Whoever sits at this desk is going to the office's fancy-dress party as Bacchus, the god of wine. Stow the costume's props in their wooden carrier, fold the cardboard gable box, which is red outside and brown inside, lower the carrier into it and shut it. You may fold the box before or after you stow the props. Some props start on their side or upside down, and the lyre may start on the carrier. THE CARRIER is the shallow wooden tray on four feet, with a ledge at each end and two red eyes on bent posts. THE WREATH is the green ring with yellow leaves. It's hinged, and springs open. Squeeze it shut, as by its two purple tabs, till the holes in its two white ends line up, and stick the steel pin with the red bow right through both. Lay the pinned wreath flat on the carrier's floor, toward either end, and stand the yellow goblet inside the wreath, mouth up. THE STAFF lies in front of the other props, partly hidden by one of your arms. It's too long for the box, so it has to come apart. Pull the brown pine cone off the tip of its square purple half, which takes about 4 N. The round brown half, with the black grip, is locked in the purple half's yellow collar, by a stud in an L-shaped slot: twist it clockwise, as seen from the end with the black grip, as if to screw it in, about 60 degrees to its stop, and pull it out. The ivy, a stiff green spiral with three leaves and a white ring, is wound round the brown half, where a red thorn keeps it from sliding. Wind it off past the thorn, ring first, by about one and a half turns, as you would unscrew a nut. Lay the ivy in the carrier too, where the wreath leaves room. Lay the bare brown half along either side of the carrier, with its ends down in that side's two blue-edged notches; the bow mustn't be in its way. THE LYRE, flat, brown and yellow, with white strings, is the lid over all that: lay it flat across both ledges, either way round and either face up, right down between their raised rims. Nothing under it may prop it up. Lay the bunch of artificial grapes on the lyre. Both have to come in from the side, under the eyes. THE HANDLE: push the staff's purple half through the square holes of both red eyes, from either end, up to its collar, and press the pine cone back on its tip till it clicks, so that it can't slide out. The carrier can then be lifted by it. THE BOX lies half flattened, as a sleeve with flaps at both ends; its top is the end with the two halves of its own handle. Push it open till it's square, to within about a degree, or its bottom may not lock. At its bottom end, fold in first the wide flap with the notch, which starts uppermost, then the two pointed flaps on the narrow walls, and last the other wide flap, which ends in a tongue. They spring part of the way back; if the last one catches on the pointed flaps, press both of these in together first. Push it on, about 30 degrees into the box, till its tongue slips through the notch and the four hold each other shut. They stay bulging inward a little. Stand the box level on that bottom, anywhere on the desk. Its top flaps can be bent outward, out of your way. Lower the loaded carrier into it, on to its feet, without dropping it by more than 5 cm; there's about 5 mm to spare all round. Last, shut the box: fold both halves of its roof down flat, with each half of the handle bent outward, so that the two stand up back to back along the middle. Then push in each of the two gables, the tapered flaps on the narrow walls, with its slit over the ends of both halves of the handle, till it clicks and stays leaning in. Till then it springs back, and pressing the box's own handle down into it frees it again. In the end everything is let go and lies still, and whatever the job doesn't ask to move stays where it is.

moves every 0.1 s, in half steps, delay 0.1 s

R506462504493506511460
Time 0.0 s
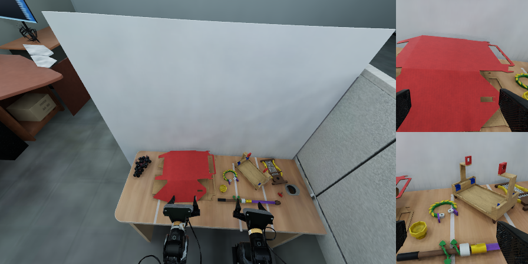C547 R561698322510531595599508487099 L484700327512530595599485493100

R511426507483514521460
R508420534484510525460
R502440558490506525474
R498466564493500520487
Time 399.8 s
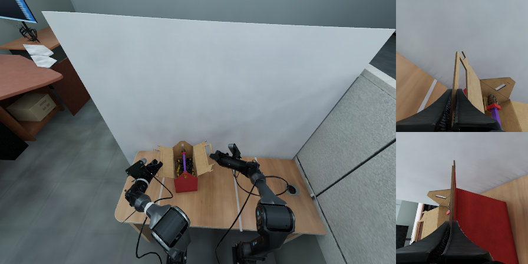C547 R518681377427535559547588506002 L444683368513532594575435511006

L500500500500500500495
R500500500500500502506 L500500500500500500506
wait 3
R486484497501500490500
R472466494503500478500
R455456491504502468500
R447454490504502464500
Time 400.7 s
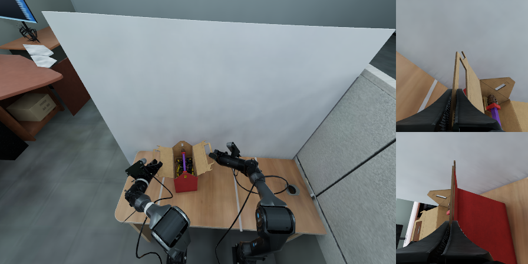C547 R514677377430540559555583507002 L444683368513532594575435511006

R441466488505502462500
R441476488505502460500
R439490486505502460500
R439500486503502460500
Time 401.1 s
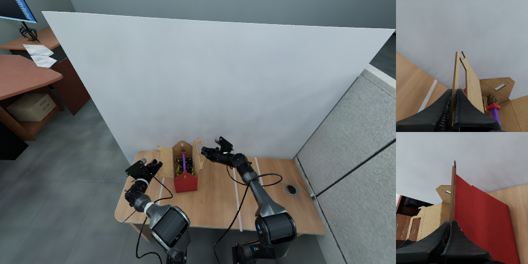C547 R503671375439552560570571510002 L444683368513532594575435511006

R463506488502502472500
R467512490502502474500
R465518490502500476500
R463520492502500474500
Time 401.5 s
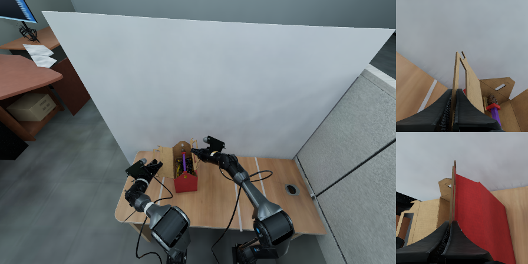C547 R496671374448559562580559511002 L444682368513531594575435511006

R472520494500500476500
R480520495501500480500
R486518495501502484500
R488518495501502486500
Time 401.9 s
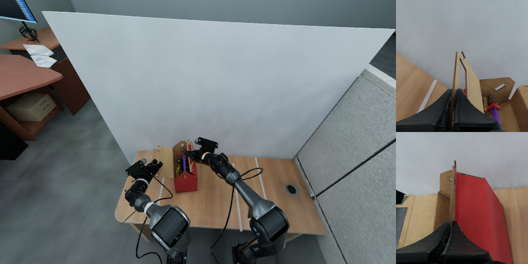C547 R491673373454563563586550512002 L444682368513531594575435511006

R490516497501502486500
R490514497501500486500
R490514497501500486500
R496510498499500490500
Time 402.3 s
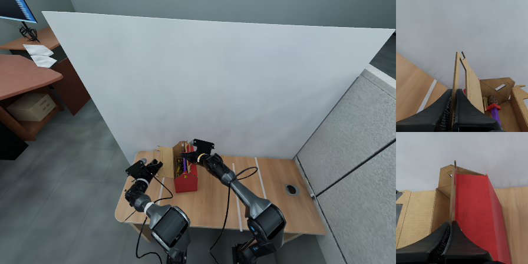C547 R489676373459565563589545512002 L444682368514531594575435511006

R498506498499500492500
R502504498
R502502498
R502502498
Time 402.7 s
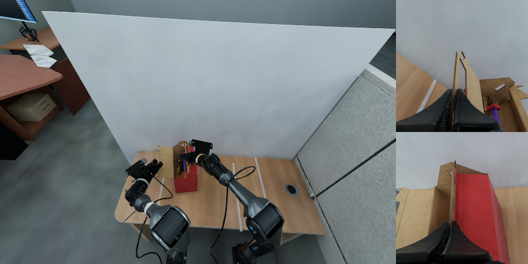C547 R488676373460566563590543512002 L444682368514531594575435511006

R502502498
R504502498
R504502498
R504502498
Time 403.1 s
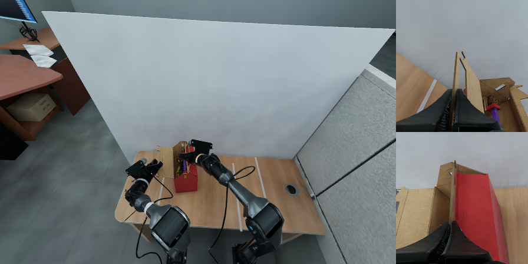C547 R488676372460566563590542512002 L444682368514532594575435511006

R502502498
hold
hold
hold
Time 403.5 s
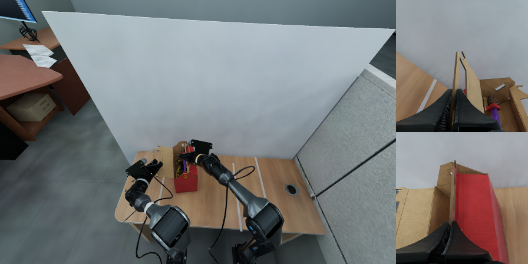C547 R488676372460567563590542512002 L444683368514532594575435511006

R502502500500500500524
R502502500500500500524
R500498502500500500514
R498494504
R496492504
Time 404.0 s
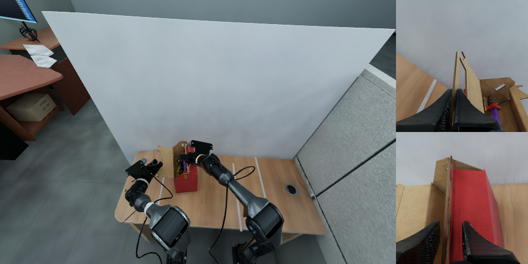C547 R489677372462569562591541511025 L444683368514532594575435511006

R496492504
R496492504
R509470487
R520448471506496502500
R520452473
R520442493510486493500 L506490500501500488500
R517438515513478485500 L512480501504500474500
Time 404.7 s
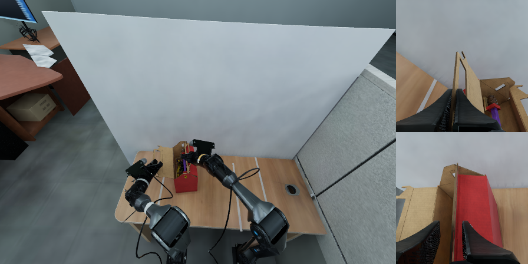C547 R491670369460566564590540516025 L444683368514532594575434511006

R515448519511480487500 L514480501504502474500
R514462525513476485500 L524468502506504472500
R514482531513470481500 L532456504508504467500
R517496541516466477500 L547446507507504483500
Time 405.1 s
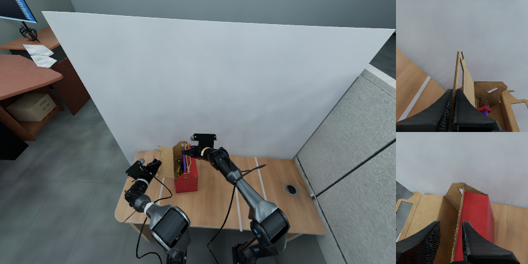C547 R493662374456564564590530532025 L446680368516529594563423513004

R515502543518462477500 L557442510504504502505
R515510543520462477500 L561448512502504524500
R513512541520462477500 L563460512498504534500
R513514541520462477500 L561474510495504542500
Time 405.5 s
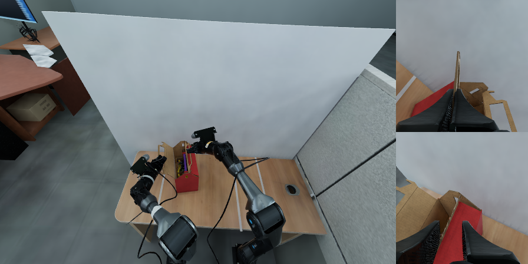C547 R496663381451563561584514553025 L455672369515529595568428511003

R513512543521462479500 L559484510493502545500
R515512543521462479500 L559494510493502545500
R515512541521460479500 L559502510493502547500
R515516541521460479500 L555510508493502547500
